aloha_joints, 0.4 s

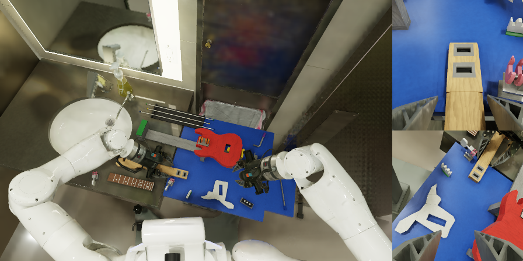R joints -66 30 76 -125 56 -3 68, 285 -198 221, 12 51 -85, 93 25 28, 28. L joints -15 -43 42 -90 -59 -9 -55, 375 56 16, -19 -68 -71, -96 27 0, 51. Camera 40 -39 1083, 44 -2 -90, -2 -100 1
[-0.253, -0.742, 0.730, -1.577, -1.036, -0.153, -0.954, 0.60, -1.157, 0.531, 1.332, -2.174, 0.974, -0.048, 1.184, 0.33]

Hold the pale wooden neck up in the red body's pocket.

[-0.250, -0.747, 0.730, -1.577, -1.036, -0.153, -0.951, 0.56, -1.157, 0.531, 1.332, -2.174, 0.974, -0.048, 1.184, 0.34]
